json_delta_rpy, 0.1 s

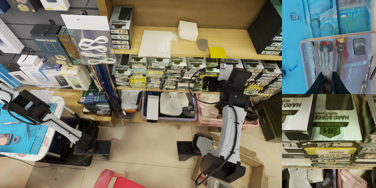R 276 -350 256, 82 -3 -57, -2 -100 1, 98. L 204 753 54, 5 25 -97, 99 -14 2, 10. Camera -187 3 874, 52 2 -86, 1 -100 -1

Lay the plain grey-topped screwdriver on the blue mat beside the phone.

{"left": {"position": {"x": -10.4, "y": 4.1, "z": 5.9}, "rotation": {"roll": 0.2, "pitch": 0.1, "yaw": 1.1}, "grip": 0.04}}
